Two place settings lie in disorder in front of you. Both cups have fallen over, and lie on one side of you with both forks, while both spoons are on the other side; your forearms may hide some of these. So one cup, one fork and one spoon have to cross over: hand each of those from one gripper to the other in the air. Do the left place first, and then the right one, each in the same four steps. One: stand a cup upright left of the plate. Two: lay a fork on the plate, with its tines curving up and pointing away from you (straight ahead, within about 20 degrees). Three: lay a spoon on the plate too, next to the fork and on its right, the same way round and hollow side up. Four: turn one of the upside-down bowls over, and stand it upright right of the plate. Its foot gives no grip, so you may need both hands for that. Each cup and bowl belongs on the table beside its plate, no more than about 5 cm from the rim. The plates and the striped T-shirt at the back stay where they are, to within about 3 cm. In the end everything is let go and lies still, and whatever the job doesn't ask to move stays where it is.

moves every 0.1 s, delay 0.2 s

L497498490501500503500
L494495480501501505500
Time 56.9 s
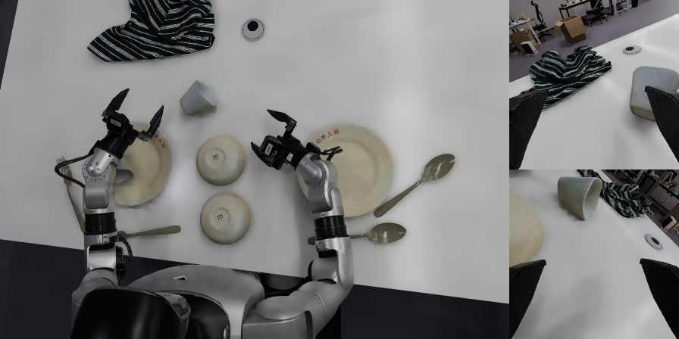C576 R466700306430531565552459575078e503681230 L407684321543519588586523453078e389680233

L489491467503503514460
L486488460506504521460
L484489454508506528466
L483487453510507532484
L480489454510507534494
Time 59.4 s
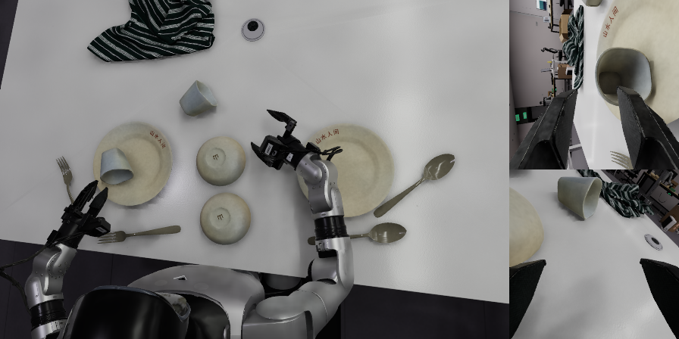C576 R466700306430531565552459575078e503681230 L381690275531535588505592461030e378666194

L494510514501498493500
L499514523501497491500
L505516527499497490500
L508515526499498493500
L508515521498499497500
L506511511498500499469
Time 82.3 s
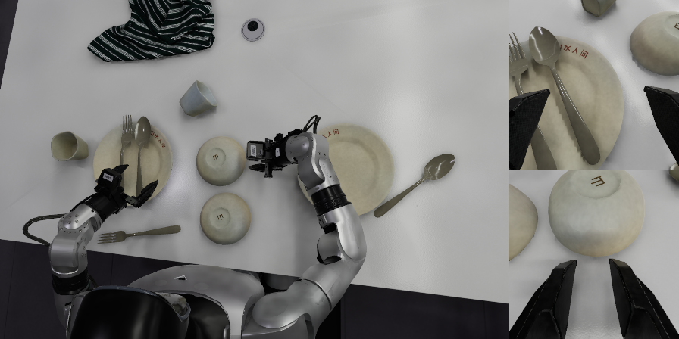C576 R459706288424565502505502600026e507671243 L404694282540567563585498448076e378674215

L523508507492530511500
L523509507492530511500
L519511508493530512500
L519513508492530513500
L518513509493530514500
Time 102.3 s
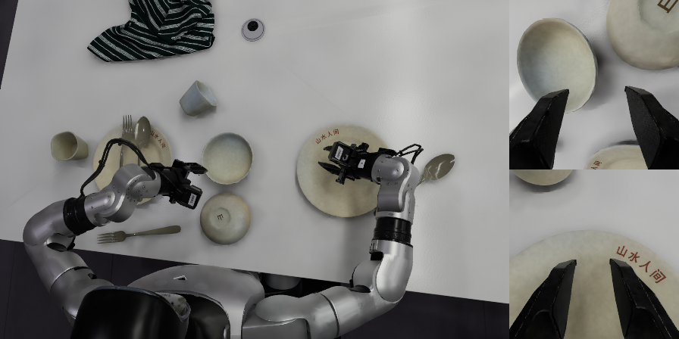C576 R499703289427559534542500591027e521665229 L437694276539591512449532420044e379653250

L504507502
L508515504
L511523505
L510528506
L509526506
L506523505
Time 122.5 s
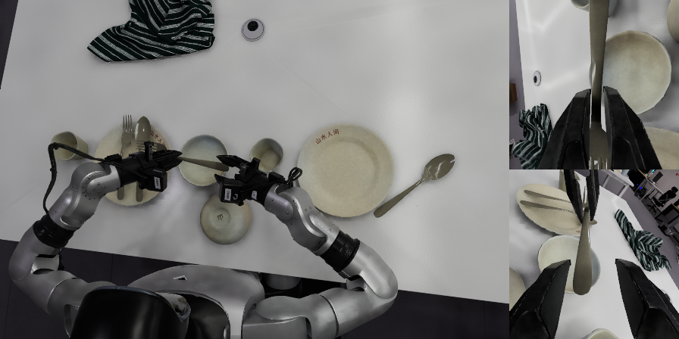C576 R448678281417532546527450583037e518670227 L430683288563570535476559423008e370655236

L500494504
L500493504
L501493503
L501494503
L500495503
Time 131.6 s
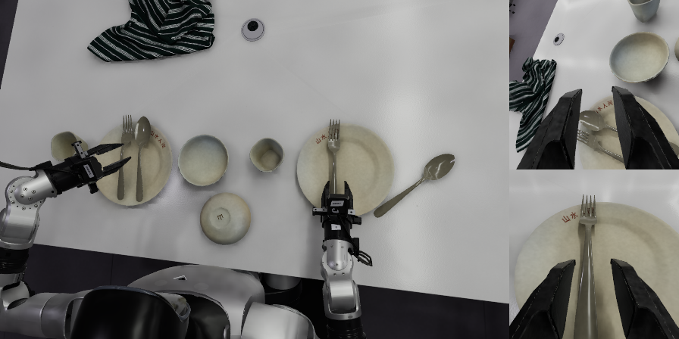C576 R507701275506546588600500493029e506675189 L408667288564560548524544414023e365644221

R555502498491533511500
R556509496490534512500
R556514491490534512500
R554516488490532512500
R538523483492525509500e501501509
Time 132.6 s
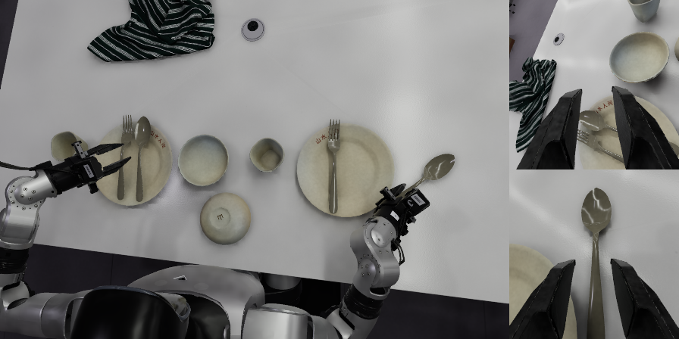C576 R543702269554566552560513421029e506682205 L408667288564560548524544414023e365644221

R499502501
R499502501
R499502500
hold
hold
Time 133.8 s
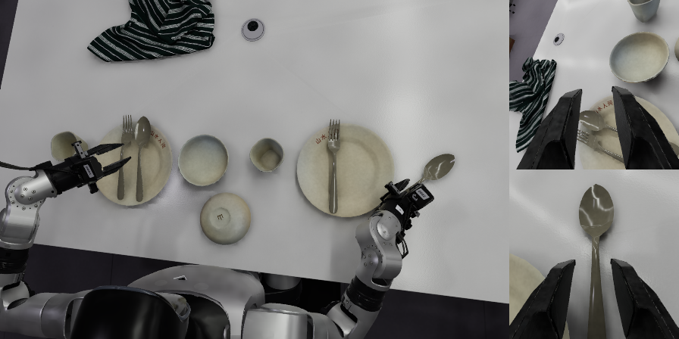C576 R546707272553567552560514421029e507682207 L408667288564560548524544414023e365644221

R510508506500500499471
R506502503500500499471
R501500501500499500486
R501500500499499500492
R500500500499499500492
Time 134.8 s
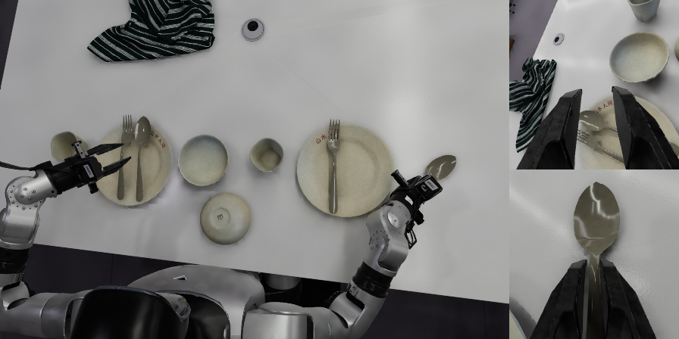C576 R551711275554568550560512421010e510680212 L408667288564560548524544414023e365644221

R486460531505473497492 L504507494
R465474535503469500492 L508513487498500499500
R448487529501467501492 L516521477495502497500
R443491522500466501492 L520525471492504496500
R441496513499468501492 L526533464488506493500
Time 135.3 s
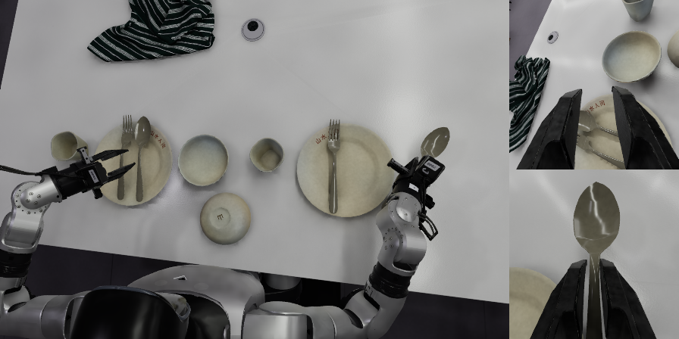C576 R545698285537564567582512444010e517674214 L409670285565561546524541412023e365646219

R443499508498470501492 L528538460486507492500
R448504504498475502492 L530543456483507491500
R455509501498478502492 L531545454482508491500
R472516500499485501492 L529546457483508491500
R486520501500491500492 L527546460484507492500
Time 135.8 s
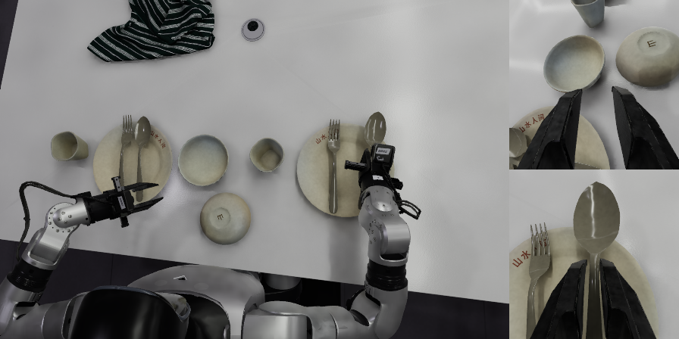C576 R522699290502568573598514484009e519671215 L419686268574561528521519404023e366652213

R497518503501497499492 L519543469488506494500
R501515503 L514539477492505496500
R502507503 L508525487496503498500
R502502502 L505512491497502500500
R502501500 L504503494
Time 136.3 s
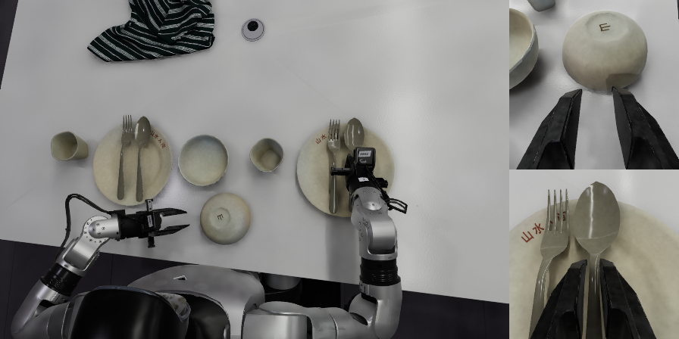C576 R516707290493569572599514495009e519672214 L426703256581557513515500401023e369661210

L505501495
L505500496
L505500496
L504500497
L502500498
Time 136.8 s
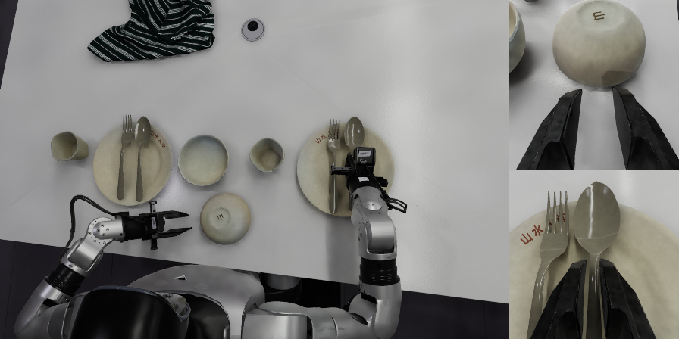C576 R516707290493568573599514496009e519672214 L426705255581558511515498401023e370662210

hold
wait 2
R500501500500500500516
R500501500500500500516
R500499501501500500512
R499496503
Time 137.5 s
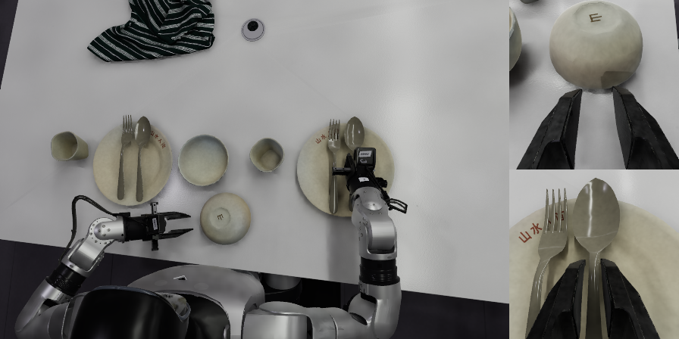C576 R516708290493569572599515495017e518672214 L427705254581558510514498401023e370662210

R499496503
R499497502
R499498501
R501487498
R502477495
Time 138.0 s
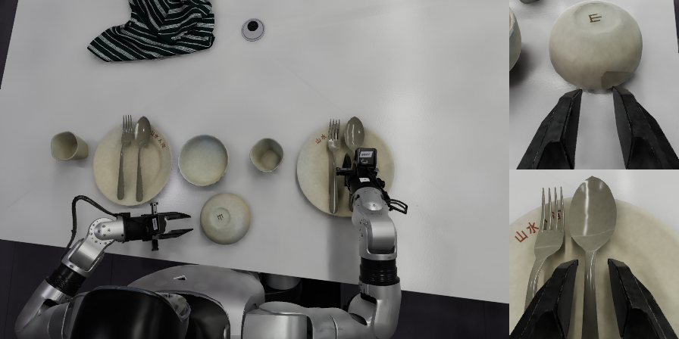C576 R516708290494569572599514494024e519672214 L427705254581558510514498401023e370662210

R502462491498490498540
R500453489497480496540
R485457482496471493539
R468466477496467494520
R457480474496465494508
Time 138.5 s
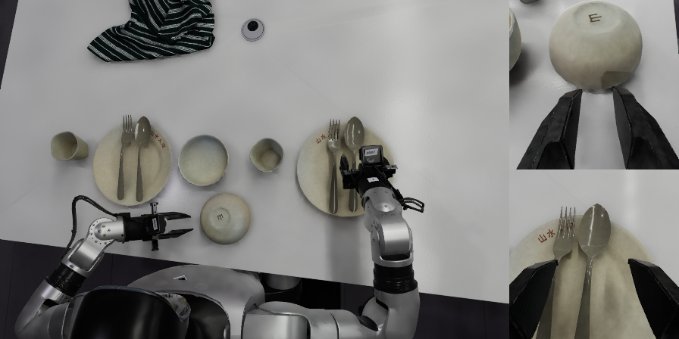C576 R517694287488571570599508509064e524664214 L427705254581558510514498401023e370662210

R455489474496466493500
R455498476497466492500
R456503476496465491500
R458507477496465491500
R459511477496466491500
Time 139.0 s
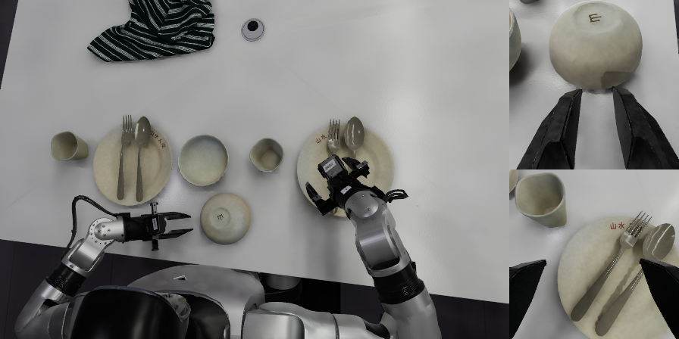C576 R498686277462577552581501558077e528651214 L427705254581558510514498401023e370662210

R460517475495466490500
R461520475494467490500
R462524474494467489500
R463529472492467488500
R464531474494468488500
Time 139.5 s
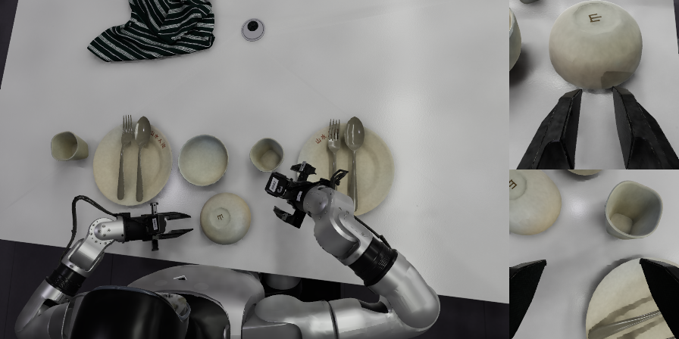C576 R478689269451583525538495592077e527649226 L427705254581558510514498401023e370662210

R466534475494470488500
R473535480496477491500
R482535487497485492500
R493524494499493495500
R498511500500497497500
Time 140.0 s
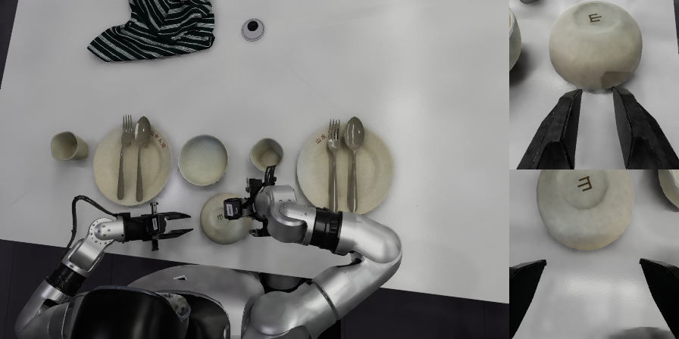C576 R460701259457590496492501600078e518655243 L427705254581558510514498401023e370662210

R502503504
R501500505
R500500504
R500500504
R500500503
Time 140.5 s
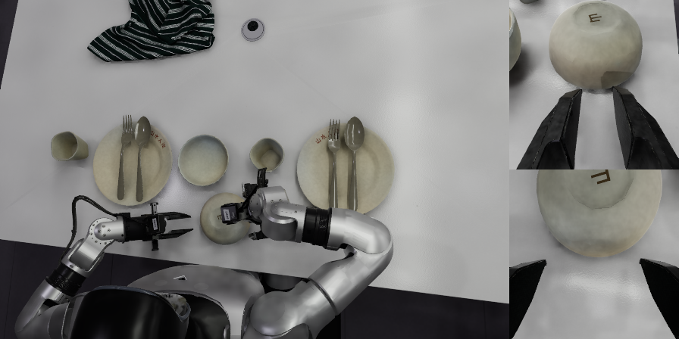C576 R459705258460591492487502599078e515657245 L427705254581558510514498401023e370662210

hold
hold
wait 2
R496511500 L502511500
R492522499 L504522501
R494522499 L502524500
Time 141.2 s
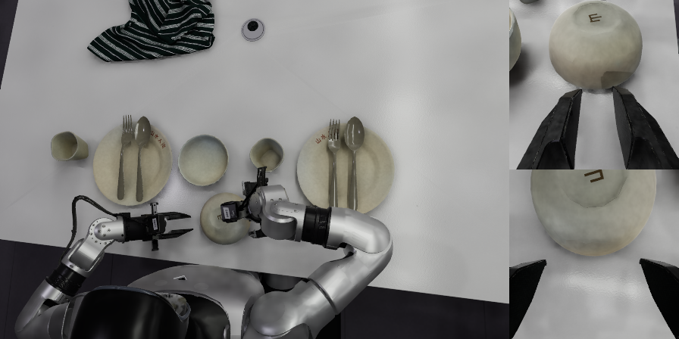C576 R459706258460592493487502599078e515657245 L427705254581558510514498401023e370663210

R499517500 L499519499
R500509500 L499510498
R499504499 L500504500
R501503498 L499503499
R501503497 L499503499
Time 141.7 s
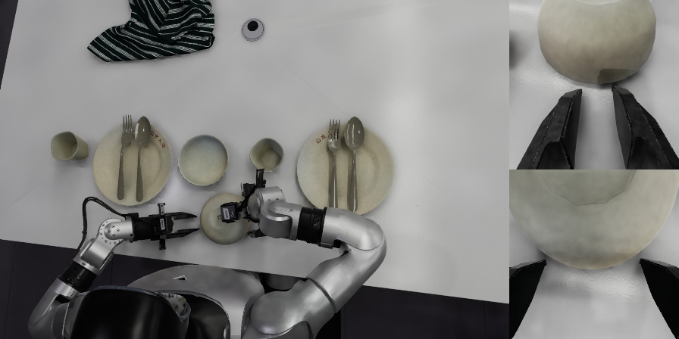C576 R457712259460591493486501599077e513661245 L429712254582557511514499401023e372667211

R501503497 L499503499
R501503497 L498503499
R501503497 L498503499
R501502497 L499503499
R501503497 L499502499
R501503497 L499502499
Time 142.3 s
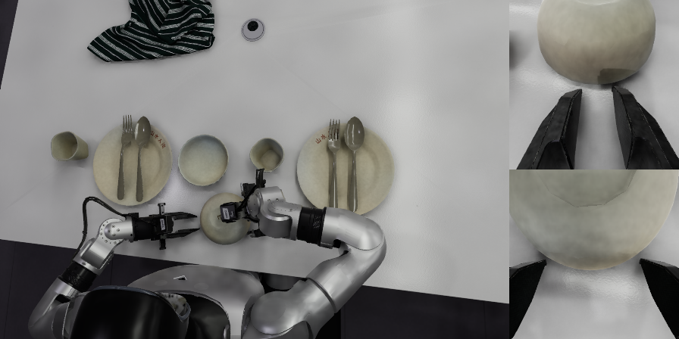C576 R457712259460591494486501599077e513661245 L429712254582557510513499401023e372667211

R501503497 L499502499
R501503497 L499502499
R502503497 L499502499
R501503497 L499502499
R501502497 L499502499
R502503497 L499502499
R502503497 L499502499
R497501497 L501500500
R493500497 L504499500
R492500497 L505499500
R492500496 L505499500
R492501497 L506499499
R490501496 L507499500
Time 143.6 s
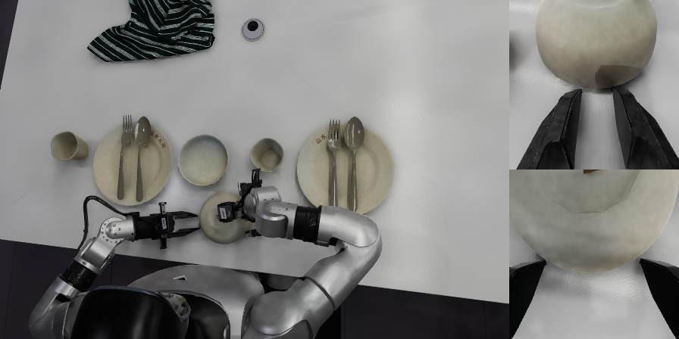C576 R456712259462592494487501599078e512661247 L429712255581558510514499401023e373667211

R489500496 L508499499
R488498495 L508499499
R489496495499499503500 L508499498
R489494495499499504500 L507499498
R489491495499499504500 L507499497
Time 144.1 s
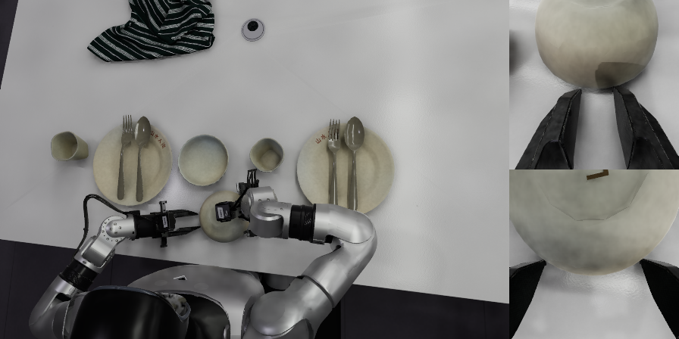C576 R455712259464593494489501599078e510662248 L429712256580559511514499401024e373667212

R489488495500498505500 L507499497
R488485495500497506500 L506499497
R487482496500496508500 L505499497
R487484497500496507500 L505499497
R487487497501495507500 L505499497
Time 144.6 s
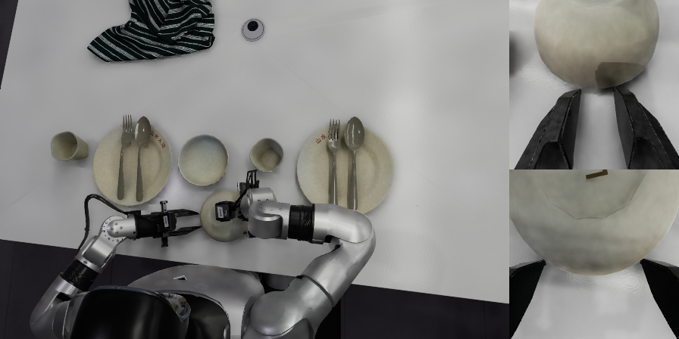C576 R456711259465594495492502600079e510662248 L430712256580559511514499401024e373668212

R487490497501495506500 L505499497
R487491497501495506500 L505499497
R486486497501496507500 L504499497
R486481497501496508500 L503499497
R485478497501496509500 L503499496
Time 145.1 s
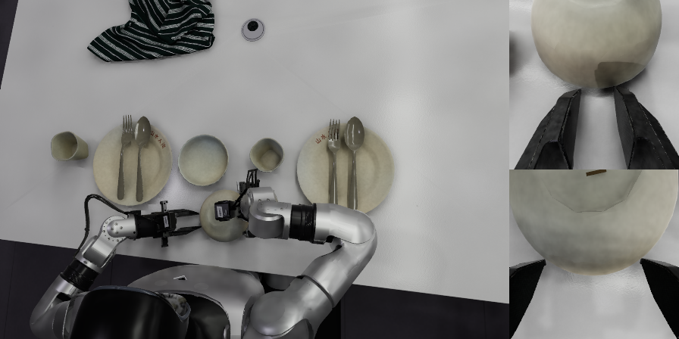C576 R456709259464593495492503600079e510661248 L430712256580559511514499401024e373668212

R484477497501495509500 L503499496
R486482497500495507500 L502499497
R487488496500495506500 L503499497
R488492496500496505500 L503499497
R489494496501496505500 L503499497
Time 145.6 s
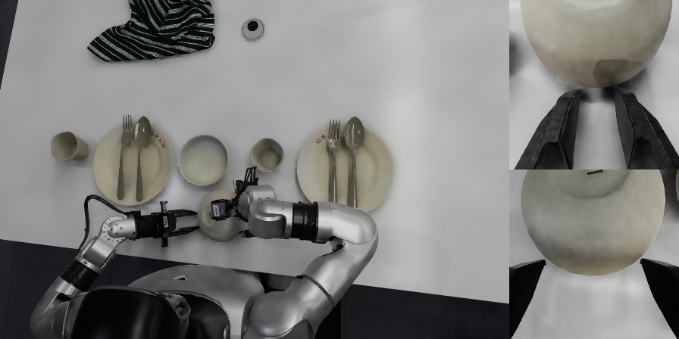C576 R455704259461592494492503600079e510660249 L430712256580559512515500401024e373668212

R486488495500496507500 L502499497
R483482495500496509500 L501499497
R479477494500496510500 L500499496
R477476493500496510500 L499499496
R481482494500496508500 L500499496
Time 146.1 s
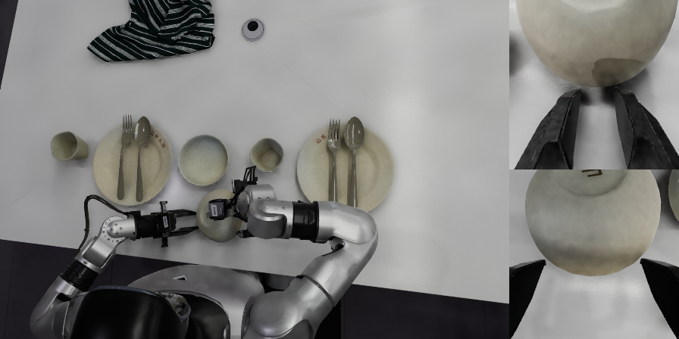C576 R453701259458591494492503600079e510659249 L429712256580558512515500401024e373668212

R486489495500496506500 L501499497
R490495496500496504500 L502499497
R492497496500496504500 L502499496
R492497496500497504500 L502499496
R492497495500497503500 L502499496
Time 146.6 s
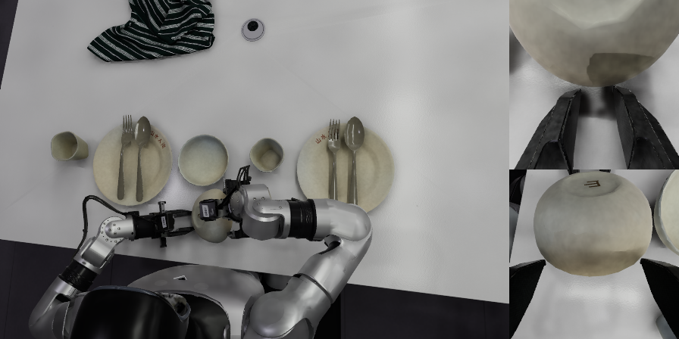C576 R450696259453588494491502600079e508659251 L429712256580558512515500401024e372667211

R493498495499497503500 L503499497
R493498496499497503500 L503499496
R493498496499497503500 L502499496
R494499496499498503500 L502499497
R494499496499498503500 L503499497
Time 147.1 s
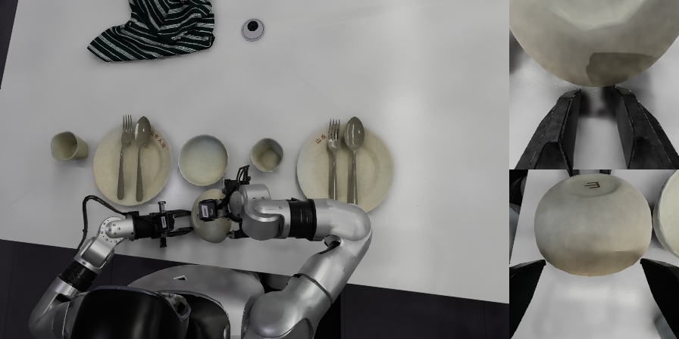C576 R449696259453588494490501600079e508659251 L429712256580558512515500401024e372667211

R494499495500497503500 L503499496
R494499496500497503500 L502499497
R494499496499498503500 L502499497
R494499496499498503500 L502499497
R494499496499498502500 L502499497
R492497495499498503500 L502499497
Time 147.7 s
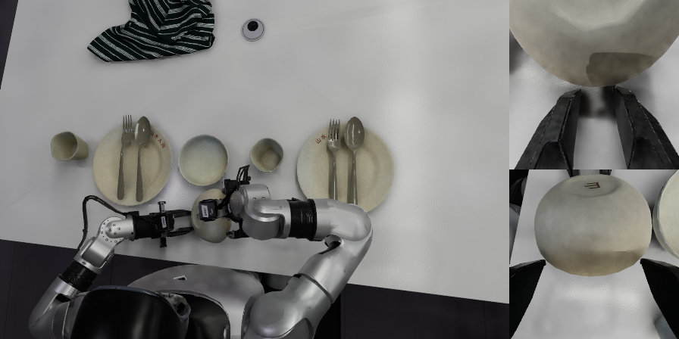C576 R449696259453588494490501599079e508659251 L429712256580558512515500401024e372667211

R491495495499498503500 L502499496
R489493495499497504500 L502499496
R488493495499497505500 L502499496
R487493495499497505500 L501499496
R487493494499498504500 L501499496
R488494494499498504500e495496505 L501499496
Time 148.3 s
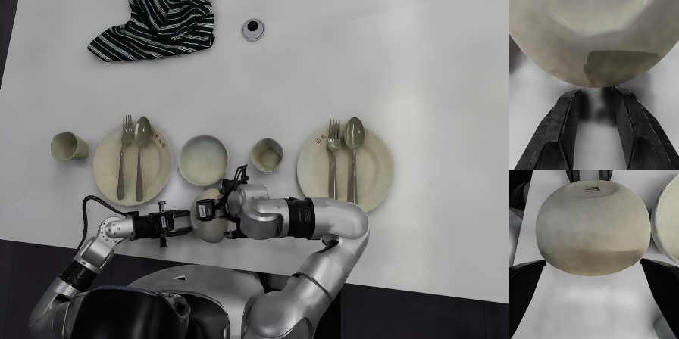C576 R448694259451587494490502599079e507659251 L429712256580558512515500401024e372667211

R488495494499498504500e496495505 L501499496
R488496494499498504500 L501499496
R489497495498498503500 L501500496
R490498495498498503500 L501500496
R491498496499498503500 L502499496
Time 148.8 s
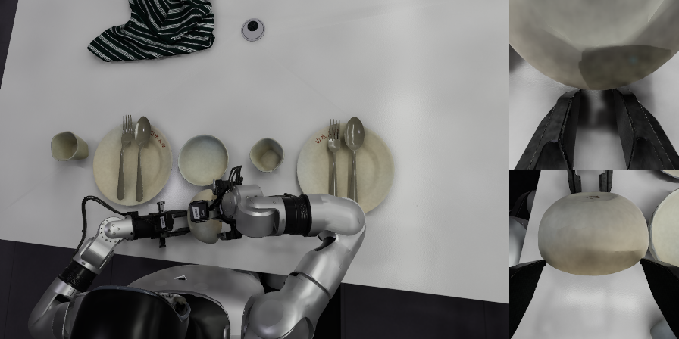C576 R445692258449586494490501599079e506658253 L428712256580558512515499401024e372667211

R492499496499498503500 L502499496
R492499495499498503500 L502499496
R493499495499498503500 L502499496
R493499496499498503500 L502499496
R492499496499498503500 L502499496
R493499496499498503500 L502500496
R493499496499498503500 L502500496
R493499496499498503500 L502499496
R493499496499498503500 L502499497
R493499496499498503500 L502499497
R493499496499498503500 L502499496
R492498495499498504500 L502499496
R490497495499498504500 L501499496
R489496495499498504500 L501499496
R488496495499498504500 L501499496
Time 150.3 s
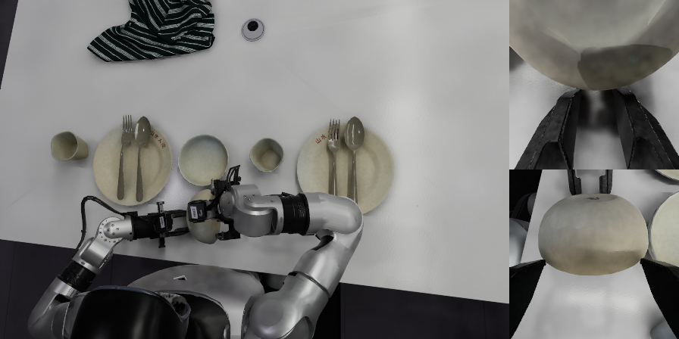C576 R444692258449586494490501599079e505658254 L428712256580558512515499401024e372667211

R489497495499498504500e498496503 L500499496
R488497495499498504500e499494503 L500499496
R488497495498498505500 L500499496
R489498495498499504500 L500500495
R488498495498498504500 L500500495
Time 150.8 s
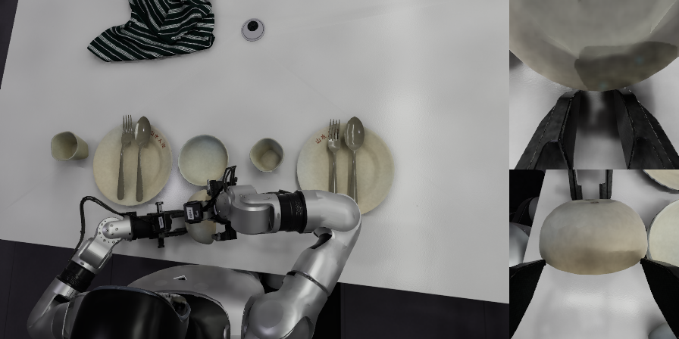C576 R442691258448585494489500599079e504657255 L427712256580558512515499401024e372667211

R488498494498498504500 L500499496
R488498494498498504500e498496503 L500499496
R488498494498499504500e498495503 L501499496
R488499493498499504500 L501499496
R488499494498499504500 L501499496
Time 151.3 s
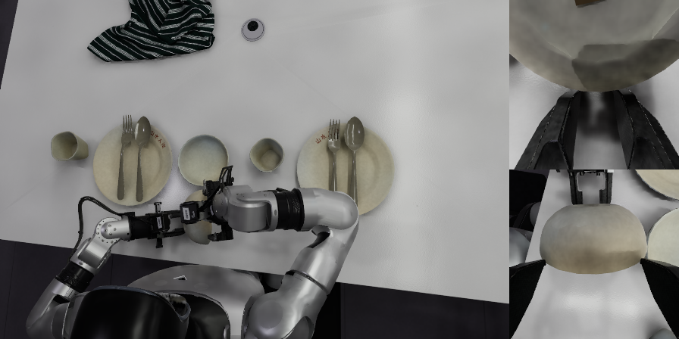C576 R440690258447584494488500599079e503656256 L426712255580558512515499401024e372666210

R488499495498499504500 L501499496
R488499495498499504500 L501499496
R489500494498499504500e498499501 L502499496
R490500495498499504500e499498501 L502499497
R500500500500500500500 L500500500500500500500
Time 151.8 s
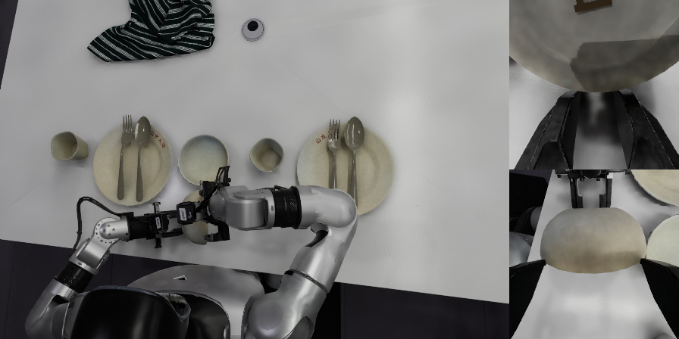C576 R439689258446584494489500599079e503654256 L426712255580558512515499401024e372666210

R500500500500500500500 L500500500
R504501502
hold
R502501501
R502501501e499506499
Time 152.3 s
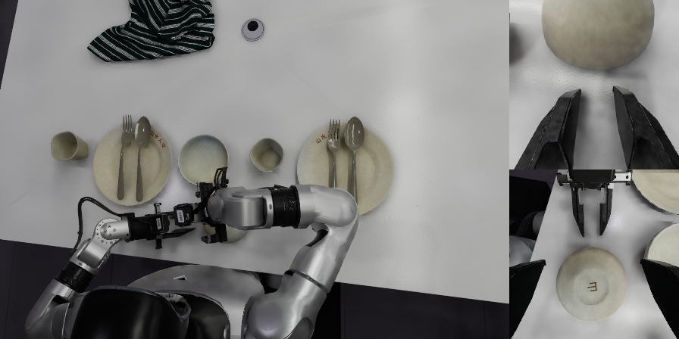C576 R437689257443582493487499599079e503653256 L426712255581558511515499401024e372666210

R514505503500501498500
R525508507501501497500e524491489
R542514512502501493500e536481482
R550520507501499490500
R549529507502499488500 L503500500500501499500
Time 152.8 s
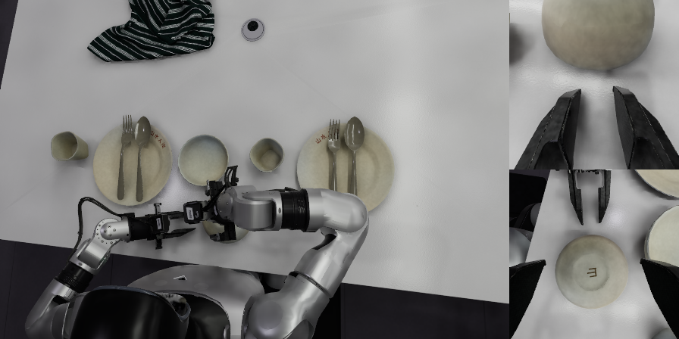C576 R444691258446584494489501599079e508653254 L426712255581558512515499401024e372666210

R540535504501498488500 L507499501
R520538502501498491500 L509499501
R507539502501499494500 L510499501500501499500
R499534501501500497500 L507499500
R499528502 L504499501
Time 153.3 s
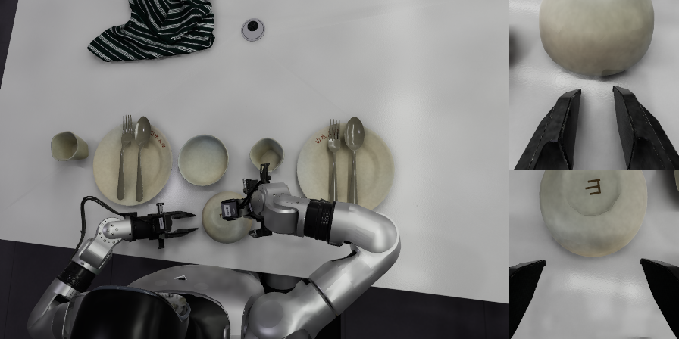C576 R459704259459591493488503599079e517650247 L428712255581558511514498401024e372667211

R500516503 L502499501
R501507503 L502499501
R498502501 L504499501
R495502500 L506499501
R494502499 L507499502
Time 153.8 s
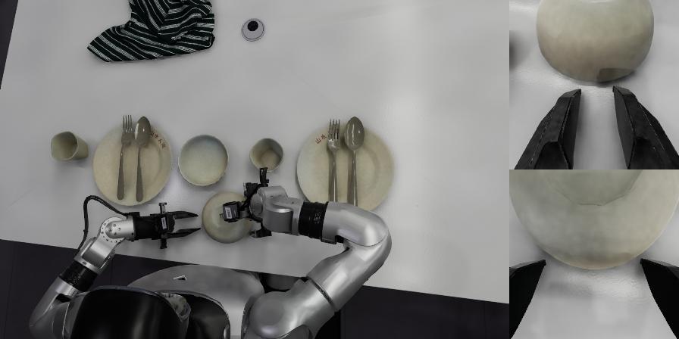C576 R458712259460591493488502599079e514655247 L429712255581557510514498401024e373667211

R495502499 L506499502
R494502499 L506499502
R494502499 L507499501
R493501498 L508498502
R491500497 L509498502
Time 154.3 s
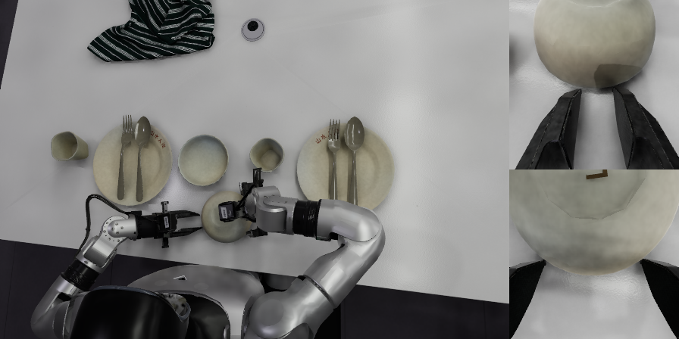C576 R457712259462592494488502599078e512656249 L430712255581558510513498401023e373668212

R491498497 L508498501
R491495498 L508498500
R491492497 L508498499501500497500
R491490497500499503500 L508498499501501497500
R490486497500498505500 L506498498500501497500
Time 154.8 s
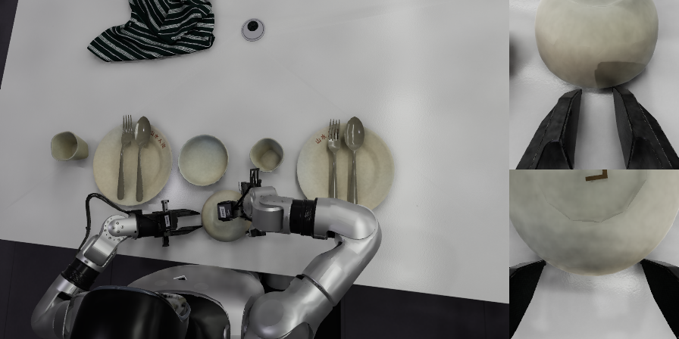C576 R457712259465593495490502600079e511656250 L430712256580559511514499401023e373668212

R489483497500497507500 L505498498
R488486497500496507500 L504498499
R488489498500496506500 L504498498
R488492498501497505500 L504498499
R488493498501497505500 L504498499
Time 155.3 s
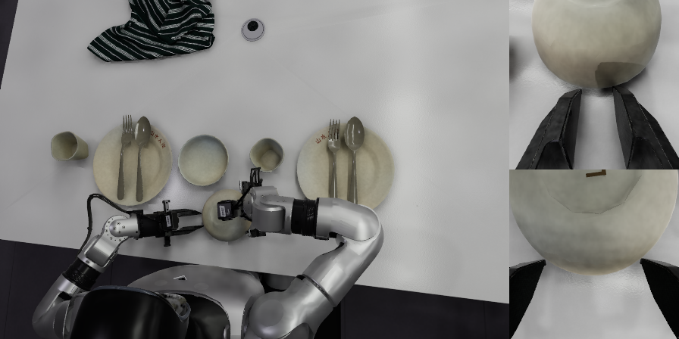C576 R457709259465593495492502600079e512655250 L431712256580559511514500401023e373668212

R488488498501497506500 L503499498
R488484497500496507500 L503499498
R487479497500496508500 L502498498
R486477497500497508500 L501499498
R487483497500497507500 L502499497
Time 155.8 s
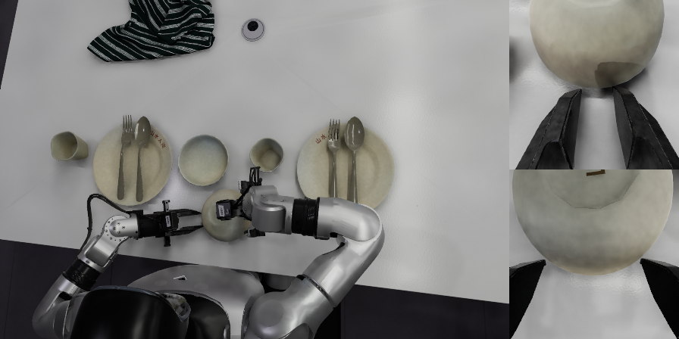C576 R457707259463593494492503600079e512654250 L431712256580558511514500401023e373668212

R489489497500497506500 L502499497
R490493497500497505500 L502499497
R490494498501497505500 L502499497
R488488497500497506500 L501499497
R485481497500497507500 L500499497
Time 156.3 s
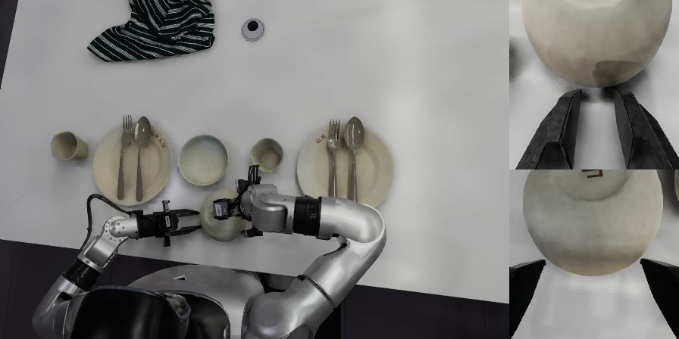C576 R456703259460592494492503600079e512653250 L431712256581558511514500401023e373668212

R481477496500497509500 L499499497
R479477495500497509500 L498499497
R484484496500498507500 L499499497
R489490497500498505500 L500499498
R493496498500498503500 L501499498
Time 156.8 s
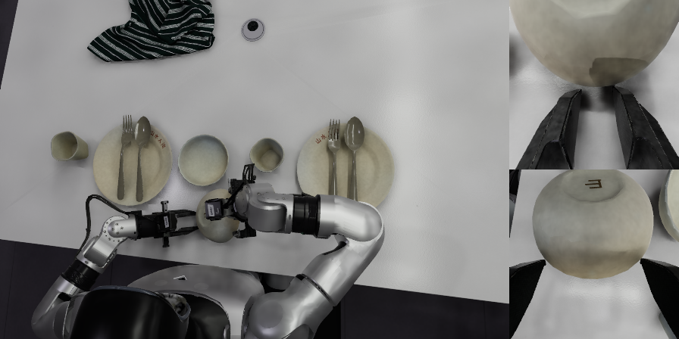C576 R452697259455589493490503600079e512652251 L430712256581558511514499401023e373668212

R495497499 L501499498
R495497499 L501499498
R495498499 L501499498
R496498499 L501499499
R496498499 L501499499
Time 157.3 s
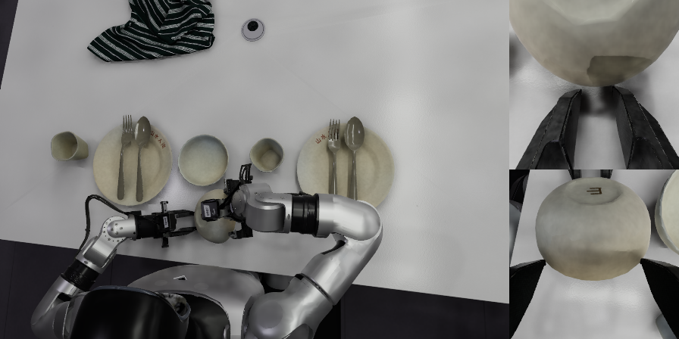C576 R450696259453588493489502599079e511652251 L430712256581558511514499401023e373668212

R497498499
R497499499
R497499499
R497499500
R497499499
R497499499
R497499499
R497499499
R497499499
R497499499
R497499499
R495497499
R494496499500500502500
R492495498500500503500
R491495498500500504500 L500499500
R491495498500499503500
R490495498500499503500 L499499499
